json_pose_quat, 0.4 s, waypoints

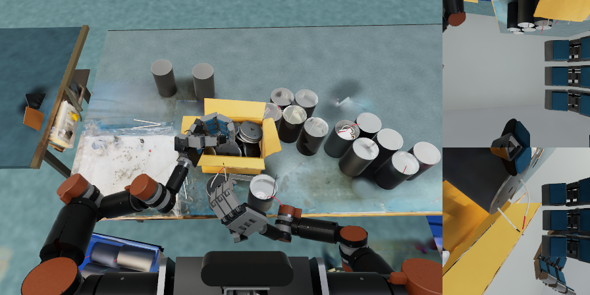R 344 53 197, 90 30 -31, -27 -18 -95, 28, tips -99 -66 136, -95 -105 132, -70 -123 129, -44 -137 125. L 470 29 423, -29 -94 19, 81 -34 -48, 34, tips -100 66 135, -97 112 134, -70 127 131, -42 138 125. Camera -18 33 1232, 48 2 -88, 0 -100 -2
{"right": {"position": [0.344, 0.053, 0.197], "rotation": [0.460, -0.676, 0.447, -0.363], "gripper": 0.028, "thumb": [-0.099, -0.066, 0.136], "index": [-0.095, -0.105, 0.132], "middle": [-0.070, -0.123, 0.129], "ring": [-0.044, -0.137, 0.125]}, "left": {"position": [0.470, 0.029, 0.423], "rotation": [0.287, 0.398, 0.495, -0.717], "gripper": 0.034, "thumb": [-0.100, 0.066, 0.135], "index": [-0.097, 0.112, 0.134], "middle": [-0.070, 0.127, 0.131], "ring": [-0.042, 0.138, 0.125]}}

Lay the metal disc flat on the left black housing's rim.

{"right": {"position": [0.313, 0.037, 0.205], "gripper": 0.031, "thumb": [-0.099, -0.066, 0.135], "index": [-0.095, -0.104, 0.131]}, "left": {"gripper": 0.036, "thumb": [-0.099, 0.067, 0.135], "index": [-0.097, 0.112, 0.133]}}
